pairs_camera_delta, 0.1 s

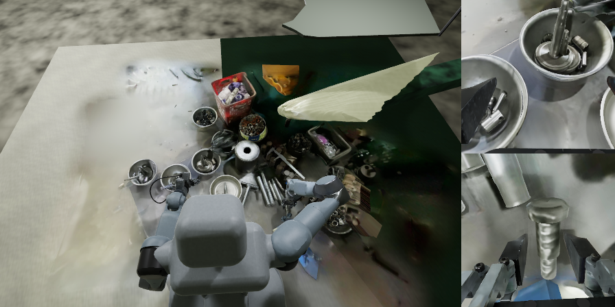R 379 373 1497, 2 62 79, 100 -2 -1, 38. L -254 138 1432, 11 -38 92, 99 9 -8, 101. Camera 1510, -2 -50 -87

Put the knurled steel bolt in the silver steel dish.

R: position x=+3 y=-1 z=+1 rotation rx=+0.0 ry=+0.1 rz=-0.1 grip=-38
